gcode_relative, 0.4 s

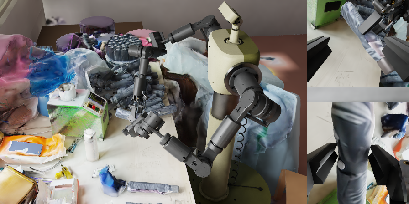R 470 -11 193, 20 50 -84, 54 67 52, 47. L 488 105 244, 7 -87 -49, -79 -35 50, 70. Camera 533 1500 1315, -8 -82 -56, -99 10 0

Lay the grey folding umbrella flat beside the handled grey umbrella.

T1 G91 G1 X-21.2 Y52.2 Z-6.6 A-9.7 B-13.2 C28.3 S3.1
T2 G91 G1 X5.2 Y-6.6 Z-20.5 A3.2 B29.7 C18.2 S73.7
